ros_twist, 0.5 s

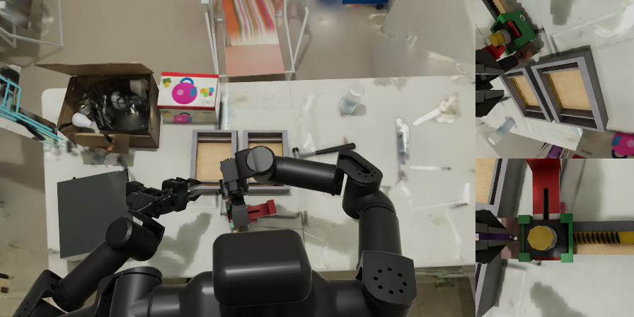R 331 43 114, 2 0 -100, -17 99 0, 8. L 327 152 225, 38 -54 -75, 86 -11 51, 19. Camera 36 23 1308, 33 0 -94, -3 -100 -1

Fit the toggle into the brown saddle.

right_twist: {linear: {x: -0.006, y: -0.001, z: -0.006}, angular: {x: 0.00, y: 0.00, z: 0.00}}
right_gripper: {position: 0.000}
left_twist: {linear: {x: 0.000, y: 0.000, z: 0.000}, angular: {x: 0.00, y: 0.00, z: 0.00}}
left_gripper: {position: 0.020}
